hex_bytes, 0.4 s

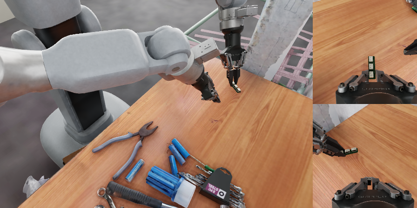R 204 497 421, 61 78 15, 11 10 -99, 10. L 275 500 500, 11 79 -61, -95 -10 -29, 16. Camera 545, 0 78 63, 100 0 0

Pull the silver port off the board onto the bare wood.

7AA7D28C278976B76EFFF77377B8808A97828A2FFF
